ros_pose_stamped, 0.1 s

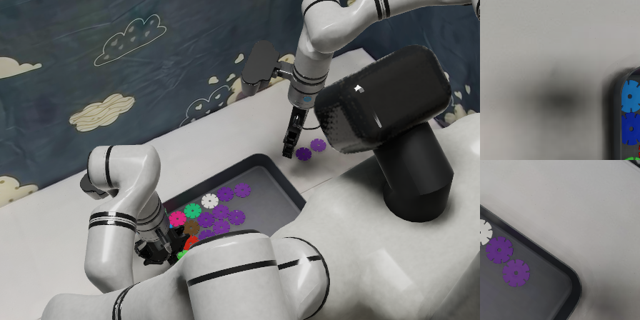R 341 -130 73, 7 4 -100, 59 -81 1, 40. L 284 176 30, 1 -14 -99, -2 -99 14, 3. Camera -178 343 1019, 47 -32 -82, -56 -83 0
right_pose: {position: {x: 0.3412, y: -0.1304, z: 0.0730}, orientation: {x: -0.949, y: -0.311, z: -0.040, w: 0.010}}
right_gripper: {position: 0.0395}
left_pose: {position: {x: 0.2838, y: 0.1760, z: 0.0300}, orientation: {x: 0.997, y: -0.010, z: 0.003, w: 0.071}}
left_gripper: {position: 0.0026}

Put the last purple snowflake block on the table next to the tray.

right_pose: {position: {x: 0.3341, y: -0.0934, z: 0.0767}, orientation: {x: -0.946, y: -0.323, z: -0.023, w: 0.004}}
right_gripper: {position: 0.0397}
left_pose: {position: {x: 0.2839, y: 0.1758, z: 0.0300}, orientation: {x: 0.997, y: -0.010, z: 0.003, w: 0.071}}
left_gripper: {position: 0.0000}
